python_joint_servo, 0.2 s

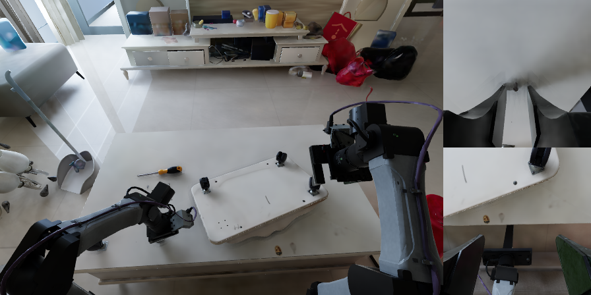R joints -11 86 109 -87 -4 -10, 273 -357 296, 44 -1 -90, -1 -100 1, 87. L joints -28 96 55 -43 7 49, 243 185 15, 3 -16 -99, -98 -21 1, 25. Camera -47 -39 800, 68 -2 -73, -5 -100 -1
right.servo_j([-0.195, 1.501, 1.906, -1.526, -0.073, -0.175])
right.gripper.move(0.087)
left.servo_j([-0.496, 1.679, 0.959, -0.752, 0.128, 0.858])
left.gripper.move(0.025)

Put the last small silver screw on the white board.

left.servo_j([-0.494, 1.681, 0.951, -0.744, 0.128, 0.866])
left.gripper.move(0.000)
